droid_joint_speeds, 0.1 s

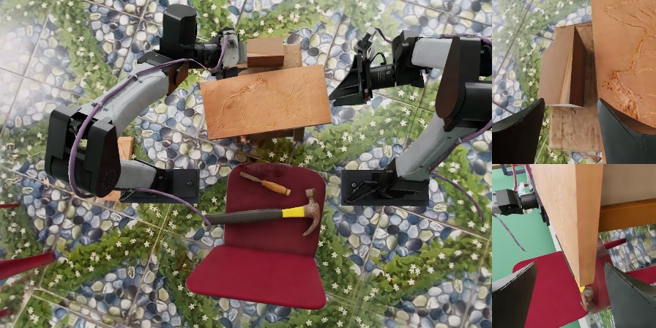R joints -5 116 52 -45 -68 -19, 232 -173 395, -4 94 -35, 1 -35 -94, 68. L joints -22 91 49 0 47 52, 321 69 463, 20 -87 -46, -96 -7 -28, 54. Camera 0 5 1219, 7 7 -100, 1 -100 -7

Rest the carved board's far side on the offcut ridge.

[0.00, 0.00, 0.00, 0.00, 0.00, 0.00, 0.21, 0.29, -0.23, 0.04, -0.62, 0.24, -0.25, 0.37]
